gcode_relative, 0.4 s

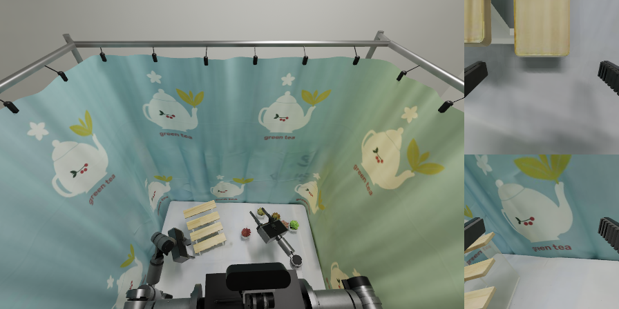R 464 -103 216, 87 50 -3, 43 -79 -44, 92. L 326 288 64, 13 -35 -93, -94 -35 0, 92. Camera -73 70 1250, 70 -3 -72, -5 -100 0

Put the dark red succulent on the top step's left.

T1 G91 G1 X-33.5 Y16.0 Z-66.9 A-17.7 B1.2 C14.2 S92.0
